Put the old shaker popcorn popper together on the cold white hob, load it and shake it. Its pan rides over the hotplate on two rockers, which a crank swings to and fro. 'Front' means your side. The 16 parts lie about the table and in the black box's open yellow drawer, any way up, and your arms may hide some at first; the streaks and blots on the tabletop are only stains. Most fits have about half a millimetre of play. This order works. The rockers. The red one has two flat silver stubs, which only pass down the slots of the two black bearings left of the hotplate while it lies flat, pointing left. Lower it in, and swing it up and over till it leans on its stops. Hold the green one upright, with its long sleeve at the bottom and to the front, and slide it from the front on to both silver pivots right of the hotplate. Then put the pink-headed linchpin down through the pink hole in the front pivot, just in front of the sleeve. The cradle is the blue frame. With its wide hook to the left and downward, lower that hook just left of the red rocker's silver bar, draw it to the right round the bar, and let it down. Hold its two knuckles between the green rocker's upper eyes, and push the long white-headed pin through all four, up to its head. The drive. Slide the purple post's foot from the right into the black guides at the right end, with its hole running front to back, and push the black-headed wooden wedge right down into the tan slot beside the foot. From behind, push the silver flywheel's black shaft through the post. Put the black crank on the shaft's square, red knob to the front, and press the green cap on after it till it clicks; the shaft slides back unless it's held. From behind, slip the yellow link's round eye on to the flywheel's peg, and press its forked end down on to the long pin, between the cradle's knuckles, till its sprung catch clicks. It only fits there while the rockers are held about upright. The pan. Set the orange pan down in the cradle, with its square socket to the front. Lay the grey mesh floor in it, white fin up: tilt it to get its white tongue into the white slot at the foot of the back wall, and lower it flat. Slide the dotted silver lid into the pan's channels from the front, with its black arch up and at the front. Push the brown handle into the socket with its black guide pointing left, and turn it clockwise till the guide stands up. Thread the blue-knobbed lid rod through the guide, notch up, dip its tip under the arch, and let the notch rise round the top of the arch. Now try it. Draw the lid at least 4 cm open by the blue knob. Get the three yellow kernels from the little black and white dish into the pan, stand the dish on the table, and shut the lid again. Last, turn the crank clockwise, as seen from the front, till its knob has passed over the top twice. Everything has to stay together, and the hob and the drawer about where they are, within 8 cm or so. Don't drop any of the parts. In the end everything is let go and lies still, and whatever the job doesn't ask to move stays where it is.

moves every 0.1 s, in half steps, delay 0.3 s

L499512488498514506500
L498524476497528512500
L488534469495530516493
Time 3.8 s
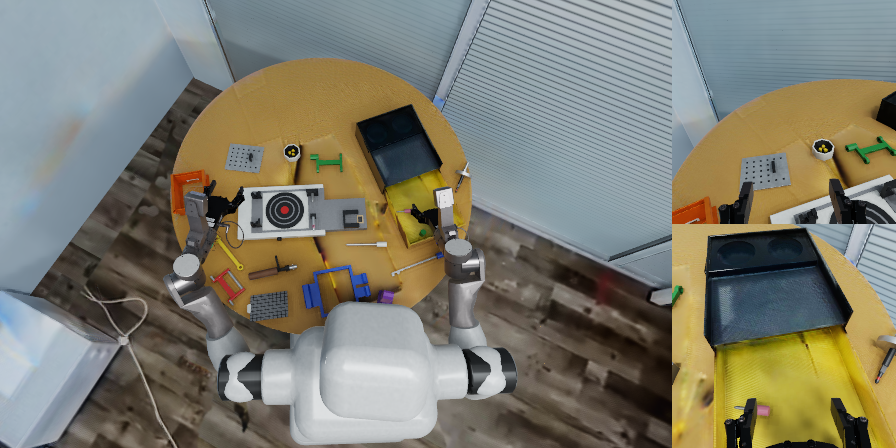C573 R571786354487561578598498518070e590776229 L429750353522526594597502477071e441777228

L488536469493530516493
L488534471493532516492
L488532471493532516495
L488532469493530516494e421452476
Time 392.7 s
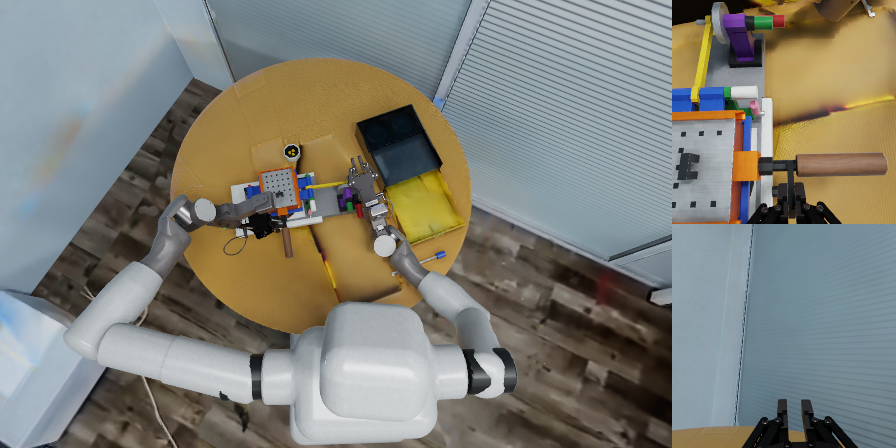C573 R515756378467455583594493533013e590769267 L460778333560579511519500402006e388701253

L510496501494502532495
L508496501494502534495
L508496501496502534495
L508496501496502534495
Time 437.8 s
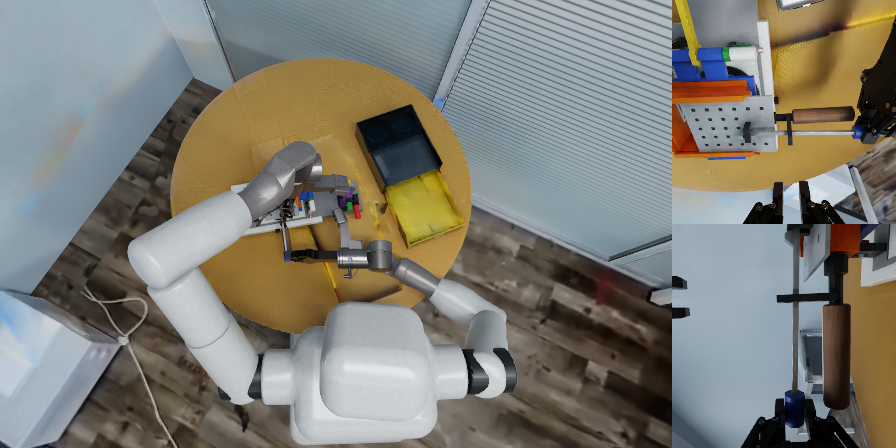C573 R466772308400500499500600499018e600767265 L466752334476597496519500402014e436654279

R501500490
R498500494
R498500496
R498500496
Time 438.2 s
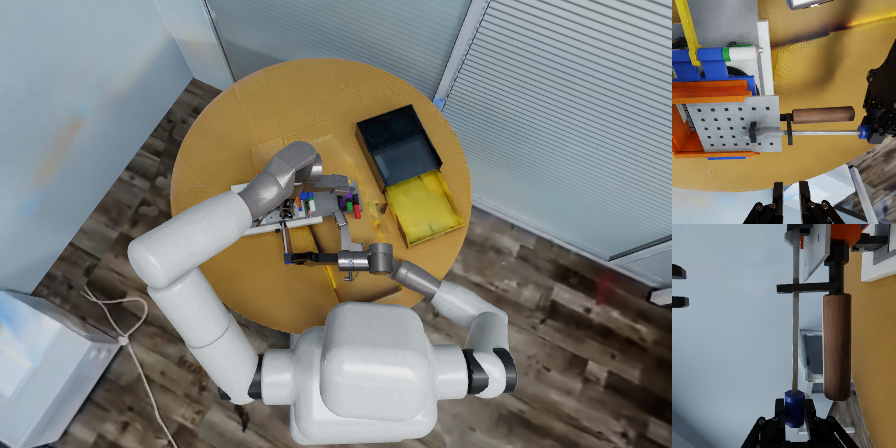C573 R466772306400500499500600499018e601767264 L466752334476597496519500402014e436654279

R498500496
R498500496
R498500496
R500500496
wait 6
R500500498500500500514
R500500498500500500509
R500500500500500500507
hold
hold
hold
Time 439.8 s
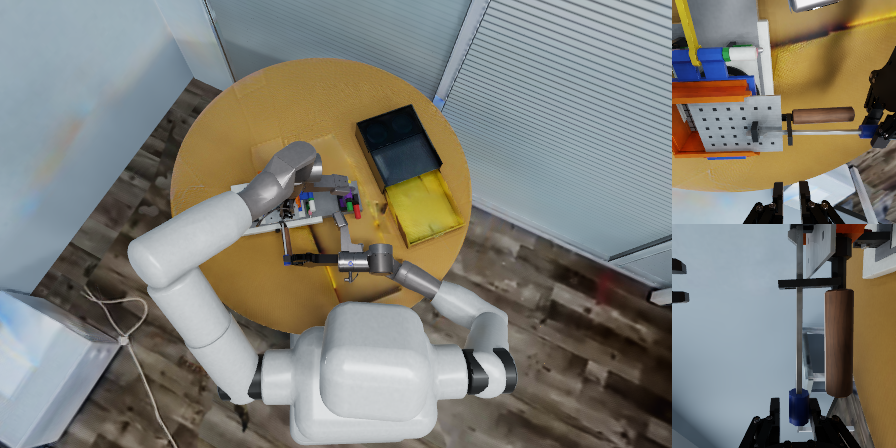C573 R466772305400500498500600500026e601767264 L466752334476597496519500402014e436654279

hold
hold
hold
hold
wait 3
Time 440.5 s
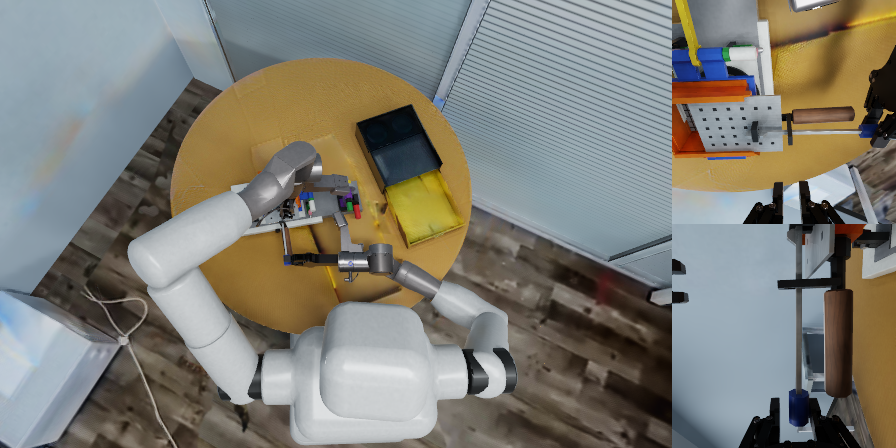C573 R466772305400500498500600499026e601767264 L466752334476597496519500402014e436654279

R510500501 L502496530504506498507
R520500501 L504490560508514499507
R526498500 L501490568510514499505
R530498498 L501496568510514499509
R534498498 L503500572510516499508e496530528
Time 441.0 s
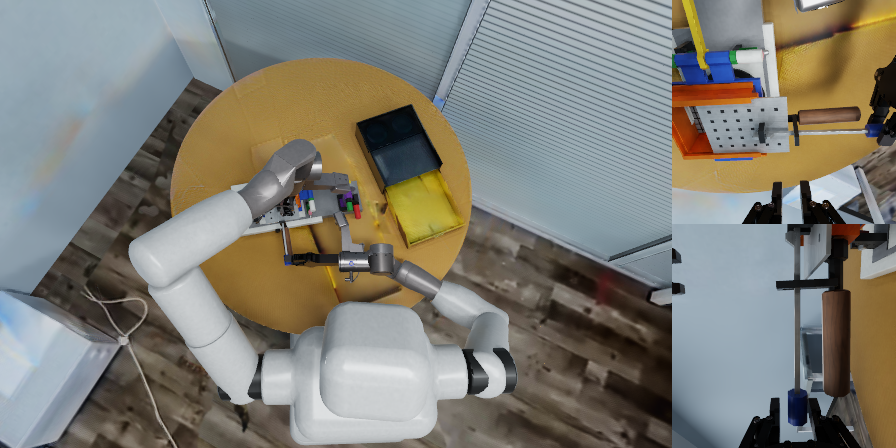C573 R467773305400500498500600499026e602767264 L467751338476597498515502401018e437655279

R532500500 L503500568508514499505e492532530
R518500499 L507508565508514497509
R506498498 L505510571510516499509
R500496498 L505512567508516499506
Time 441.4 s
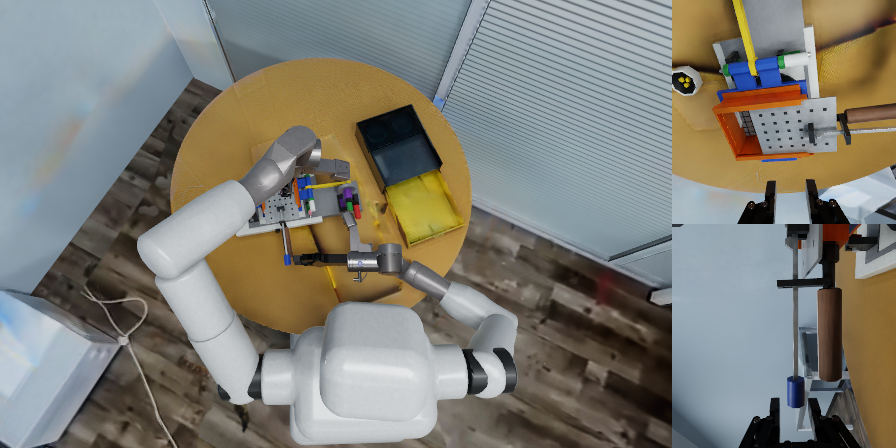C573 R473772306400500498500600499026e606765262 L467750352476597508504510401027e438658283

L505516567508516499510
L503522570510518501509e498544530
L503524564510516501506e496546530
L508532559506516498511
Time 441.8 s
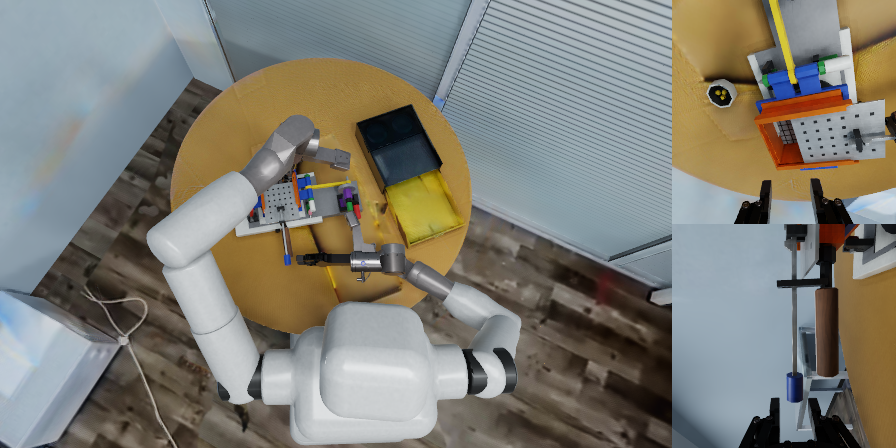C573 R475773306400500499500600499026e608764262 L468751366479596517492516402037e439664288

L504536562508518501510
L502536558508518501507
L498544554506516502511
L496550554506516502510e500558526
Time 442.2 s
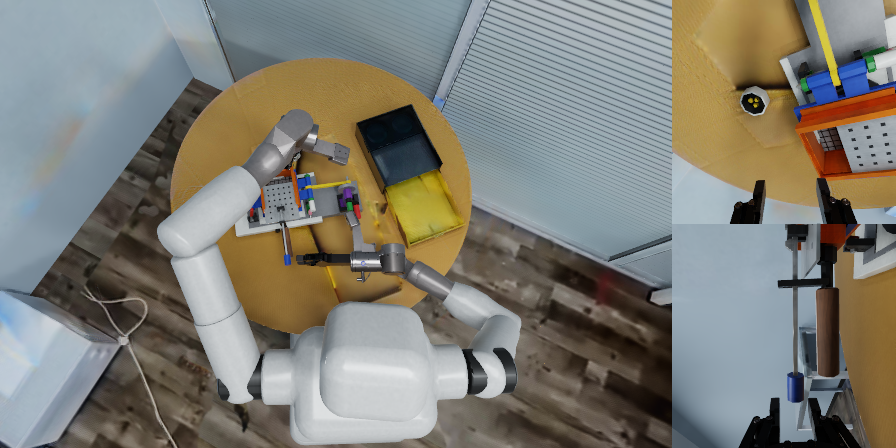C573 R475772306400500499500600499026e608764262 L468756379481595527479523405050e439671294

L497552548506516502507e496560524
L501560538502516500507
L497562538502518502506
L496562534504516502500
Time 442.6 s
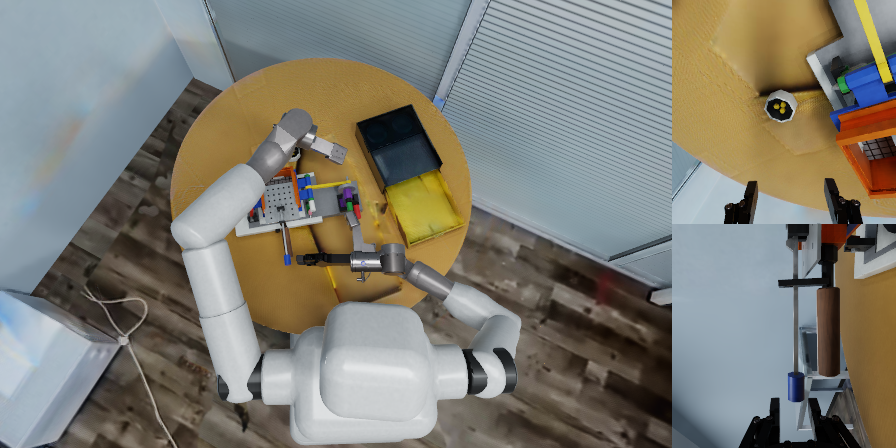C573 R475772305400500498500600499026e608764262 L468762390482592534467527409062e441679298

L492566528502514504500
L492568524500514504500e503562512
L493566520502512504500e501562510
L497544508
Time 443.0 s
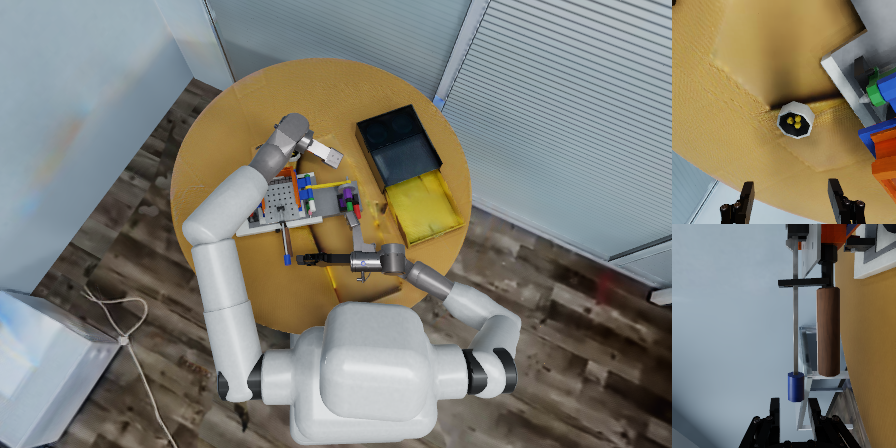C573 R475772305400500498500600499026e608764262 L468775399487591539455529416069e443690302

L498534504498504500500
L499530508500506500500
L498534506500506502500
L496530504
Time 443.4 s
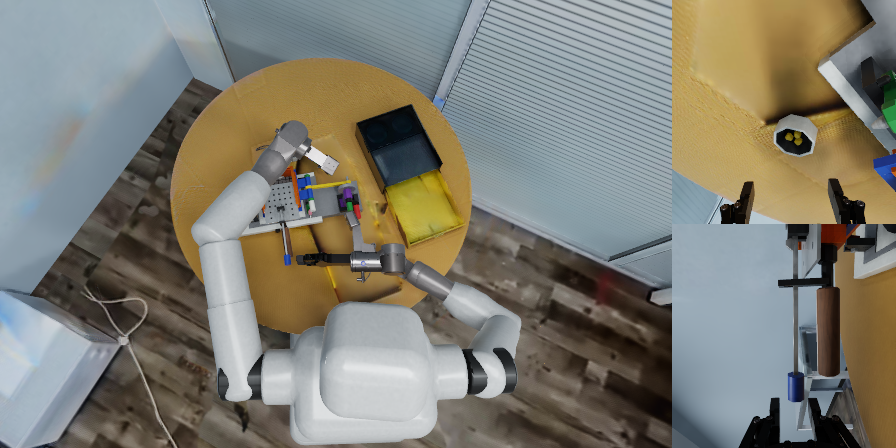C573 R475772305400500498500600499026e608764262 L467786402487591540448528419069e444699304

L496524504500504502500
L496520504e498522500
L496518502
L500518500498502498500
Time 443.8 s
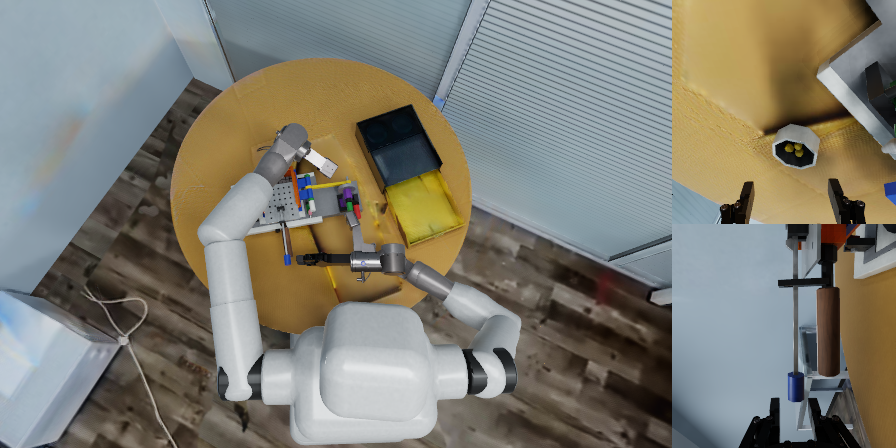C573 R475772305400500498500600499026e608764262 L467791403488591541445528421069e445703304

L498516502
L498512504
L500508502
hold
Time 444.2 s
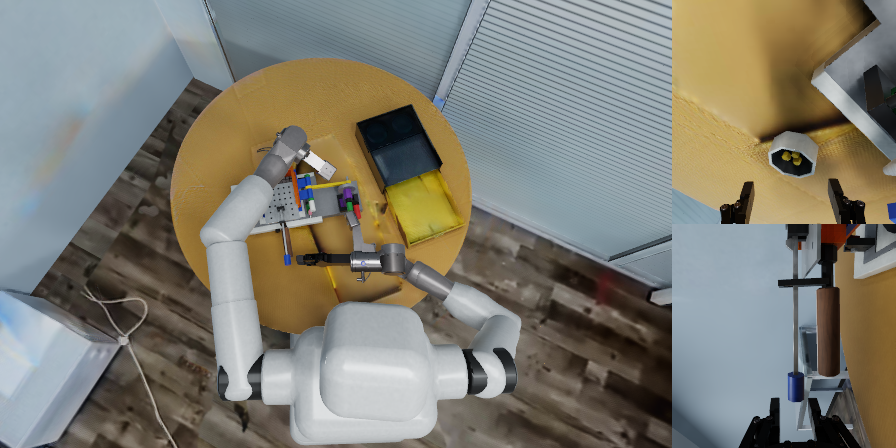C573 R475772305400500498500600499026e608764262 L466794404489591541443528422069e445706304

hold
hold
L498518506502504500500
L495530510
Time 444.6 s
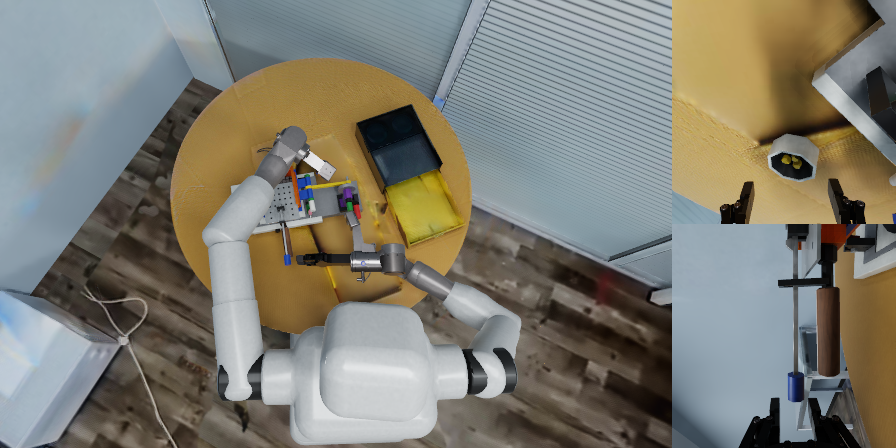C573 R475772305400500498500600499026e608764262 L466795404489591540443528422069e446707304

L494530504
L496522504502502502500
L497520508
L496522506
L498514504
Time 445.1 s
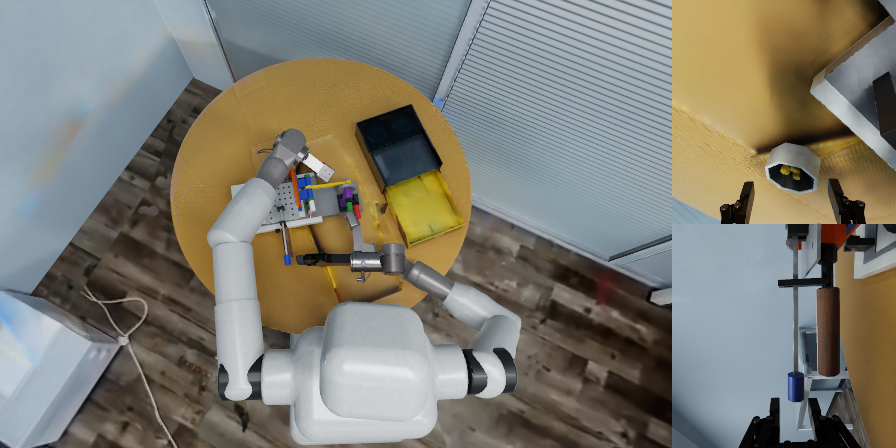C573 R475772305400500498500600499026e608764262 L466800406490590542442529424069e448711305

L496512504
L498512506
L496514504
L498512504500500500493
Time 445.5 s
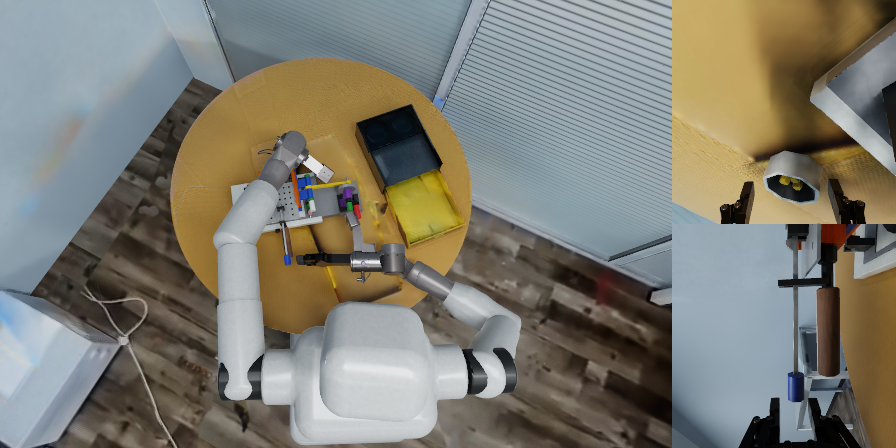C573 R475772305400500498500600499026e608764262 L466803407489590542441529425069e450714305

L498510504500500500493
L498506504500500500460
L498506500500500500460
L500506498498500500460
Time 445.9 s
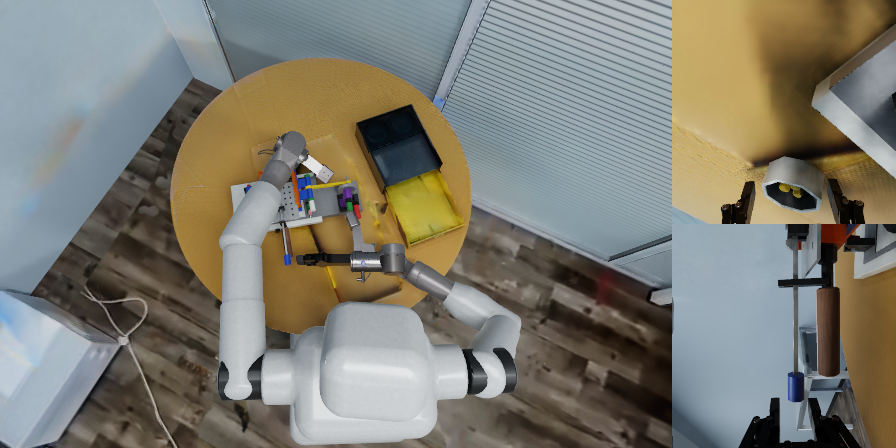C573 R475772305400500498500600499026e608764262 L465805408490590543441529425065e452716304

L500506496498500500460
L500506496500500500460
L500506496
L500506496
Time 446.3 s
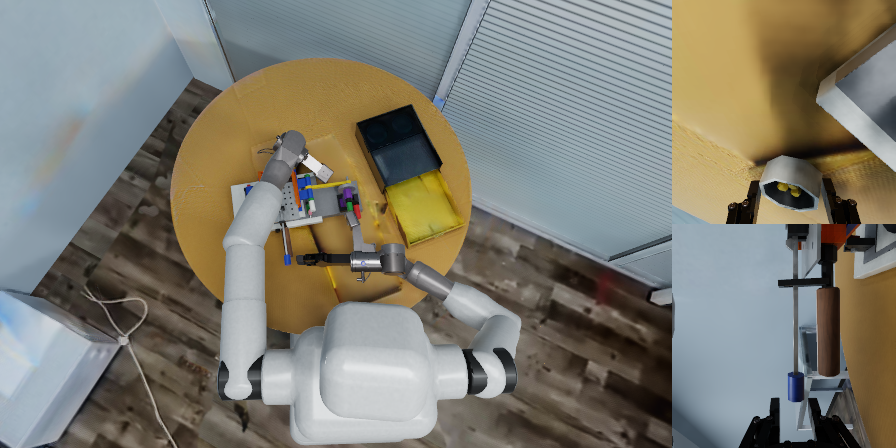C573 R475772305400500498500600499026e608764262 L465805408490590543441529425057e454718304

L500506496
L500506496
L500506496
L500506496
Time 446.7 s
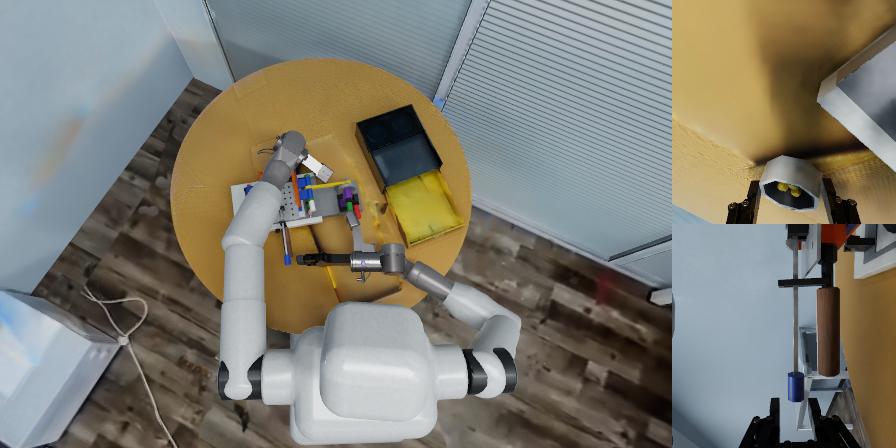C573 R475772305400500498500600499026e608764262 L465805408490590543441529425057e453717304

L500506496
L500506496
L500506496
L500506496
L500506496
L500506496
L500506496
L500494496
L500482496
L500466498
L498454502
L500468504
L502484504
L502496500
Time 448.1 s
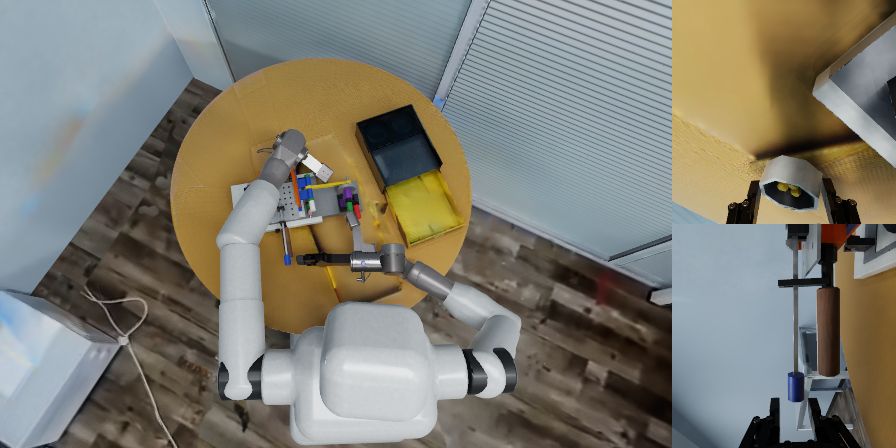C573 R475772305400500498500600499026e608764262 L465802407489590542441528425057e451714305

hold
hold
L500496502
L500496502
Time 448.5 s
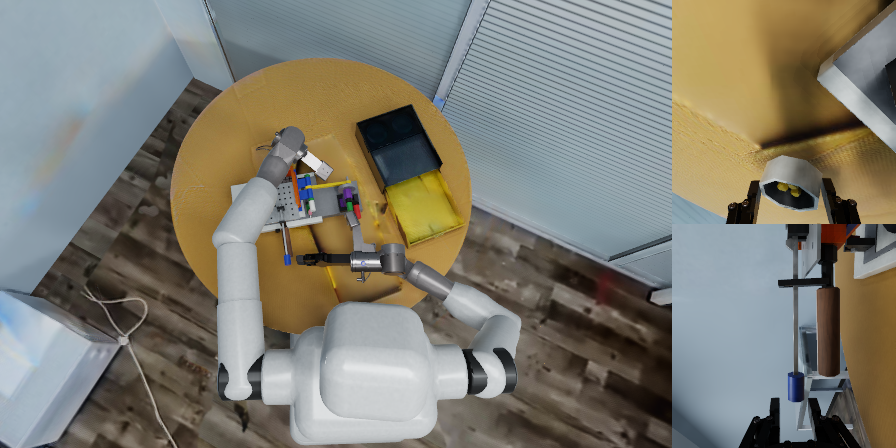C573 R475772305400500498500600499026e608764262 L465799408489590543440529425057e449712305

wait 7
L499458480493496491490
L501418460487492483490
L501390456489492479490
L506394448490494477490
L504404436496494474490
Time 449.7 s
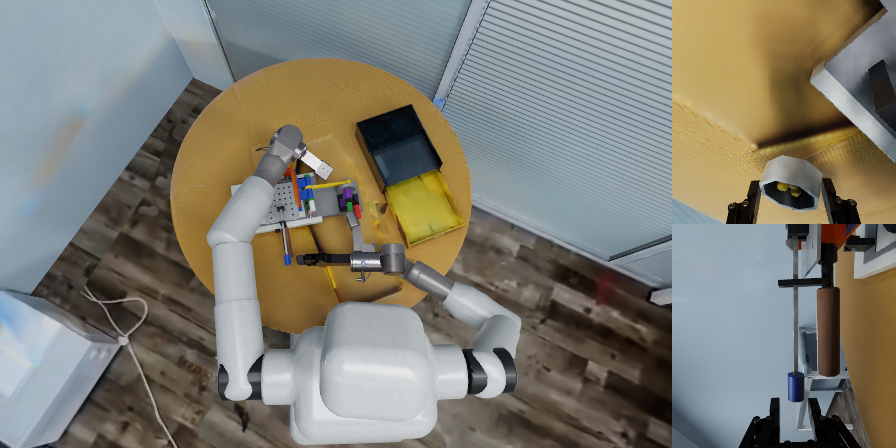C573 R475772305400500498500600499026e608764262 L465795404492592538444528422057e445708304

L503408432502492472490e390456442
L503428422510492475490e381474427
L510440420518492475490
L509468434517496483490
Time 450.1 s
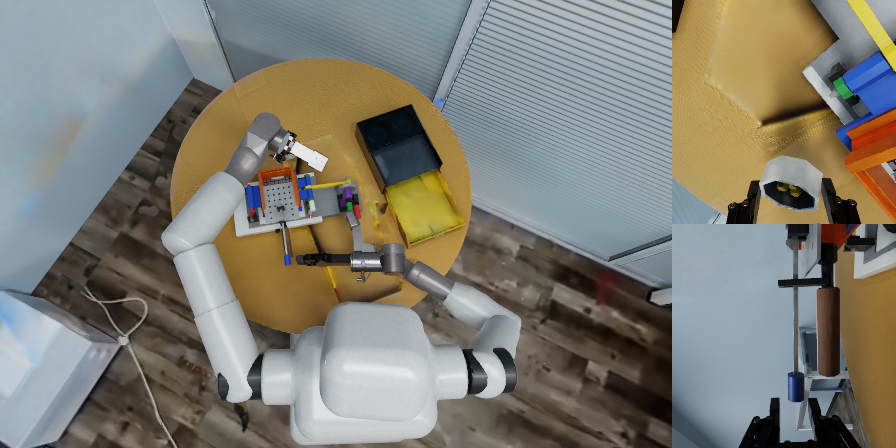C573 R475772305400500498500600499026e608764262 L465775393506594533454532417057e428694297

L507488456513498491490
L506500470508498495490
L504500478508498497490
L503498482506500498490
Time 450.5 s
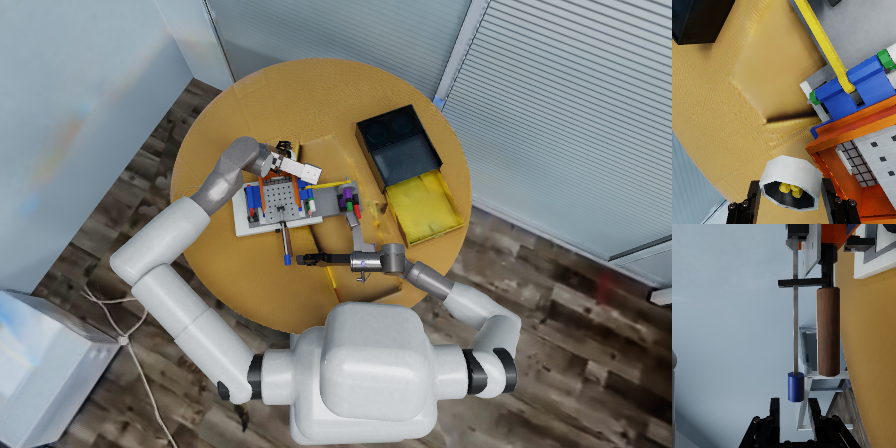C573 R475772305400500498500600499026e608764262 L465765380516588544465547419057e409691284

L503500482506500498490
L501500484506498496490
L501502482506498496490
L501502488
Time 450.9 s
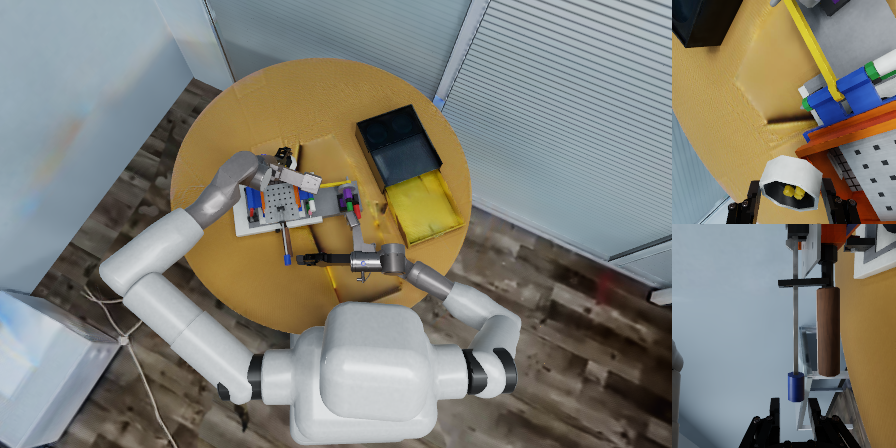C573 R475772305400500498500600499026e608764262 L466764376518585549467552421057e404692280

L503504492
hold
hold
hold
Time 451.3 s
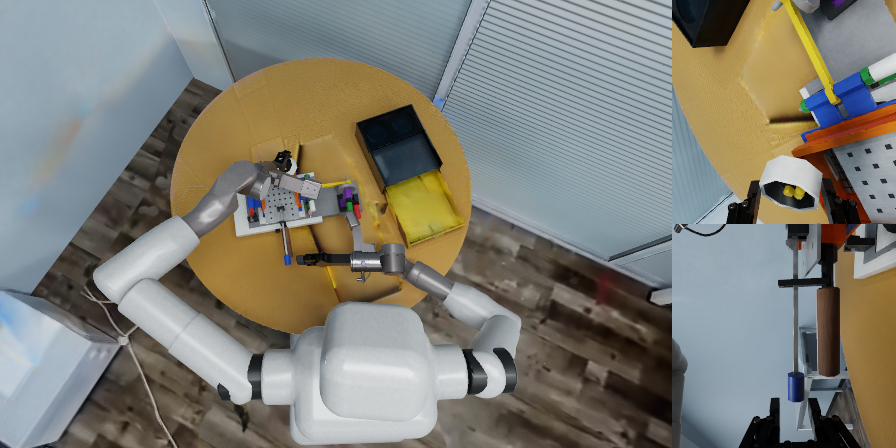C573 R475772305400500498500600499026e608764262 L466764374519583552469555422057e402693277

L498502500505494488490
L496500502510488477490
L494500498510486473490
L498498498512486473490
L498498498512486473490
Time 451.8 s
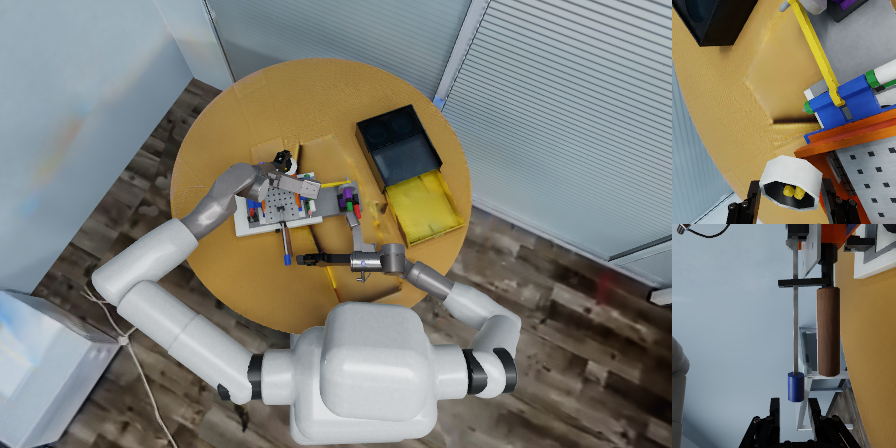C573 R475772305400500498500600499026e608764262 L466764374522581555475559423057e400694275

L496500496510486473490
L496500498510486473490
L496500498510486471490
L498502498510488471490
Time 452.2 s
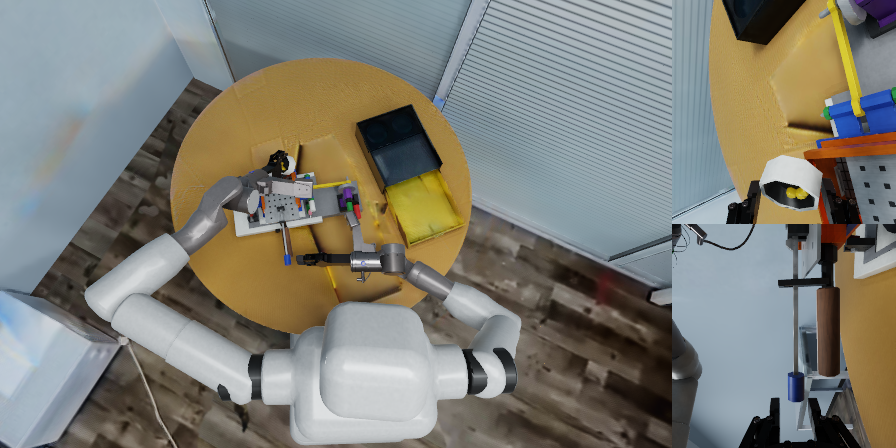C573 R475772305400500498500600499026e608764262 L465763375531570565495569428057e395700269

L496502498512486473490
L496502496512488477490
L498502494510492477490
L498502496510492479490
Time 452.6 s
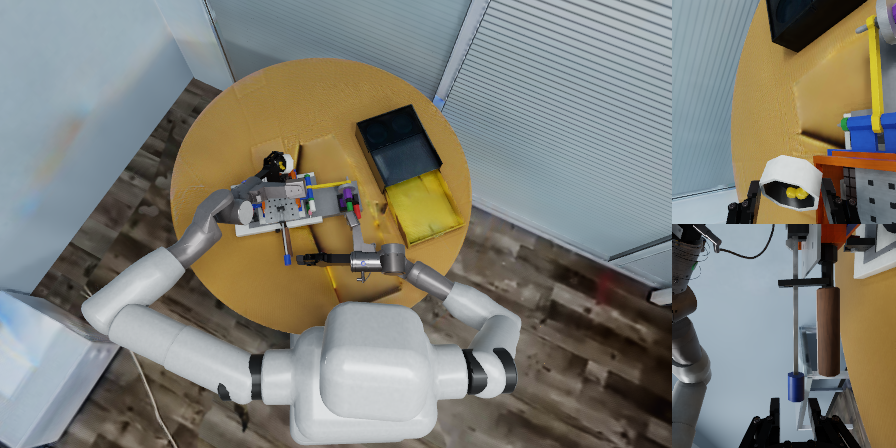C573 R475772305400500498500600499026e608764262 L464762375537557574517574435057e392705263

L496504496511492483490
L500504494511494485490e495524488
L498504496511494483490e497524488
L498502496511494483490
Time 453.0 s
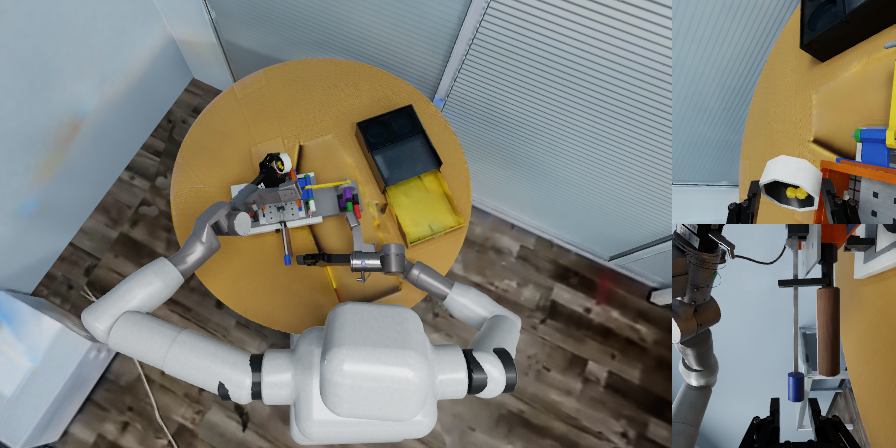C573 R475772305400500498500600499026e608764262 L463761375539544581533575443057e390708259

L496504496511494483490
L496504496511494483490
L496508496509494485490
L496508496509494485490
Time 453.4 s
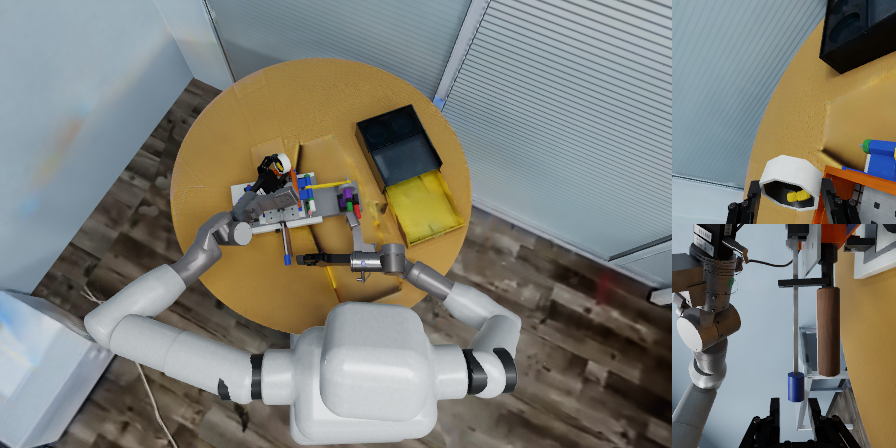C573 R475772305400500498500600499026e608764262 L463761375540532586545575452057e390712258

L496508496511496483490
L496510496511498483490
L496514496511500485490
L496512496513500485490
